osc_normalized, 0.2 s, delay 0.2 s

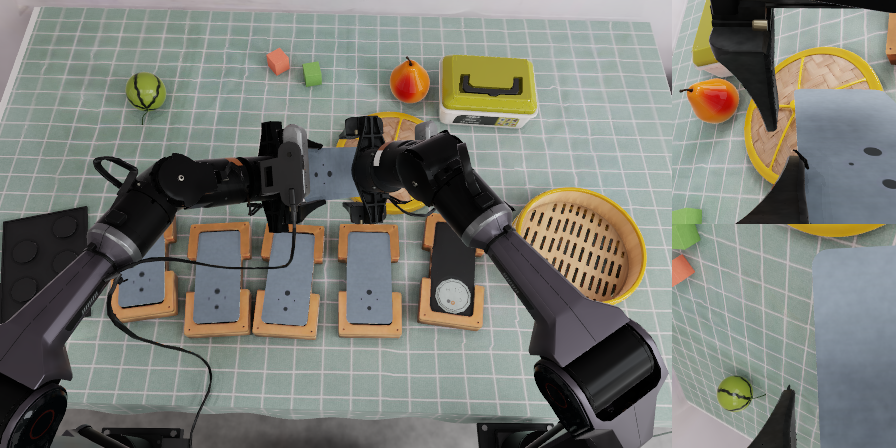R 392 -33 202, 46 37 -81, -86 -6 -51, 94. L 369 21 231, 39 -69 -61, -86 -5 -50, 73. Camera 9 -4 872, 40 -1 -91, -1 -100 1

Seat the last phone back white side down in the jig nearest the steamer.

[0.001, 0.002, -0.002, 0.000, 0.000, 0.000, -0.88, 0.000, 0.000, 0.000, 0.000, 0.000, 0.000, -0.19]
